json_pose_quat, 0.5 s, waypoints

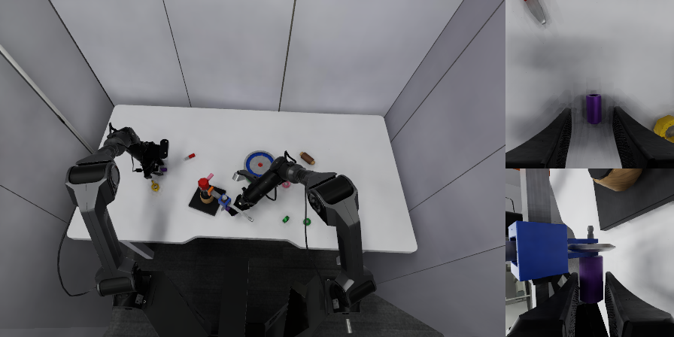R 244 28 60, -44 68 -58, 54 -31 -78, 21. L 422 325 17, 6 -23 -97, -99 -10 -4, 35. Camera -89 -22 936, 50 -1 -87, 2 -100 2
{"right": {"position": [0.244, 0.028, 0.060], "rotation": [0.452, -0.808, -0.372, 0.065], "gripper": 0.021}, "left": {"position": [0.422, 0.325, 0.017], "rotation": [0.064, 0.735, -0.668, 0.099], "gripper": 0.035}}

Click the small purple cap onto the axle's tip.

{"right": {"gripper": 0.000}, "left": {"position": [0.416, 0.323, 0.011], "rotation": [0.083, 0.740, -0.661, 0.095], "gripper": 0.036}}
